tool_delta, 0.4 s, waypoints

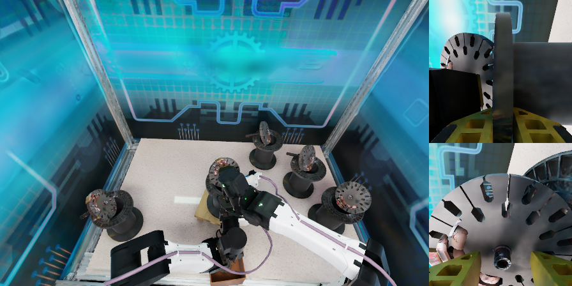R 47 616 410, -20 49 85, 22 87 -45, 37. L 54 669 349, -7 0 100, 1 100 0, 13. Camera 895, 1 73 68, 100 -1 0

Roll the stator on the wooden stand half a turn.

R500497503500499499486 L499505499499498504487
